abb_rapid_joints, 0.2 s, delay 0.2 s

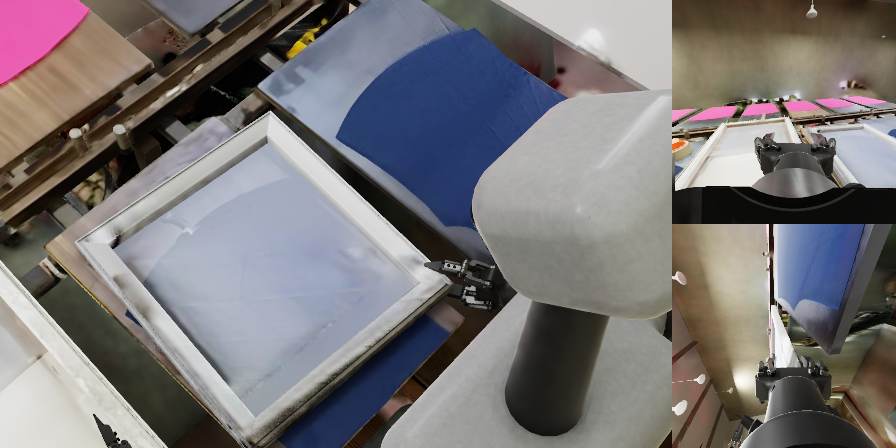R joints -53 6 -68 115 158 30 -66, 285 -252 18, 90 38 -20, -19 -7 -98, 61. L joints 99 -57 -73 -134 -42 35 19, 416 339 235, 93 -24 -27, -24 -97 0, 89. Camera -41 323 1266, 35 -37 -86, -72 -69 0
T_ROB_R: MoveAbsJ [-52.7,6.4,-67.6,114.9,157.8,29.5,-66.4], vmax, fine, tool0;
T_ROB_R: g_MoveTo 61.3;
T_ROB_L: MoveAbsJ [98.6,-57.0,-72.7,-134.3,-42.2,34.9,19.2], vmax, fine, tool0;
T_ROB_L: g_MoveTo 89.4;

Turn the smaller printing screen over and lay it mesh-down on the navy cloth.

T_ROB_R: MoveAbsJ [-57.7,5.2,-71.3,115.9,157.8,32.2,-74.3], vmax, fine, tool0;
T_ROB_R: g_MoveTo 61.6;
